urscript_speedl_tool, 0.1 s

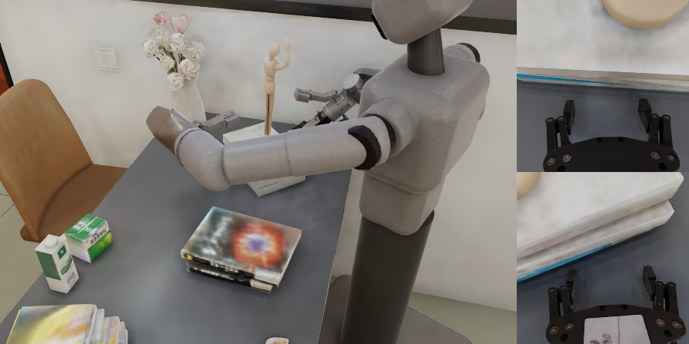R 113 851 1293, -74 66 -12, -16 0 99, 70. L -84 843 1147, 54 75 37, 56 1 -83, 70. Camera 892, 0 60 80, 100 0 0

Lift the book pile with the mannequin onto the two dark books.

speedl(in_tool([-0.023, -0.002, 0.044, 0.09, -0.12, -0.09]), a=5) # right
rq_move(0) # right
speedl(in_tool([-0.030, -0.004, 0.044, -0.13, -0.05, 0.07]), a=5) # left
rq_move(0) # left
